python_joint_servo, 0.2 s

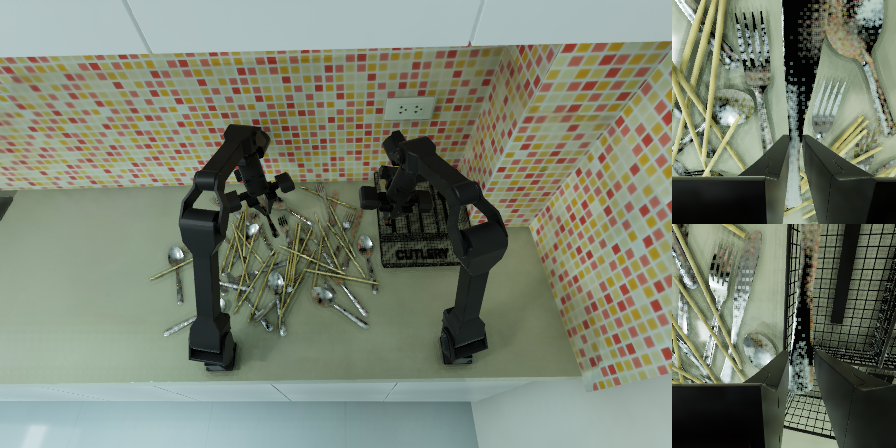R joints 17 108 87 -67 -12 14, 335 -144 97, -3 21 -98, 3 -98 -21, 14. L joints -10 128 111 -84 7 -33, 377 193 75, -22 -8 -97, 40 -92 -1, 7. Camera -192 -15 896, 54 1 -84, -2 -100 -3
right.servo_j([0.289, 1.890, 1.516, -1.163, -0.209, 0.251])
right.gripper.move(0.014)
left.servo_j([-0.171, 2.242, 1.941, -1.475, 0.119, -0.574])
left.gripper.move(0.007)

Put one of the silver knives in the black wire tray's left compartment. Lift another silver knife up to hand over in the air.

right.servo_j([0.286, 1.895, 1.506, -1.150, -0.208, 0.247])
right.gripper.move(0.000)
left.gripper.move(0.000)
